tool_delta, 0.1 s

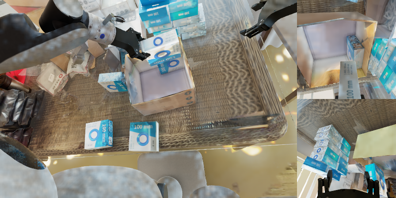R 179 400 366, -45 77 46, -49 22 -84, 69. L -135 410 350, 42 87 27, -16 -22 96, 45. Camera 718, -26 89 37, 96 28 0

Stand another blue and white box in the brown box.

R500500500500500500500 L501500505500499500455
